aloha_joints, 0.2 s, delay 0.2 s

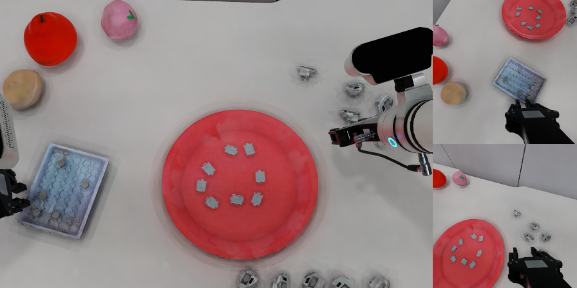R joints 45 85 -137 -89 47 59 42, 407 -155 82, 36 15 -92, 37 -93 -1, 40. L joints -34 -65 149 70 78 44 -116, 308 330 46, 7 -19 -98, -94 -34 0, 19. Camera 109 38 780, 36 1 -93, 2 -100 0
[-0.590, -1.139, 2.598, 1.224, 1.363, 0.775, -2.022, 0.31, 0.793, 1.490, -2.400, -1.550, 0.816, 1.022, 0.739, 0.65]

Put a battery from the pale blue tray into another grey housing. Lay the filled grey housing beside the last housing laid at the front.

[-0.590, -1.139, 2.598, 1.224, 1.363, 0.775, -2.022, 0.32, 0.856, 1.560, -2.365, -1.393, 0.812, 1.069, 0.837, 0.65]
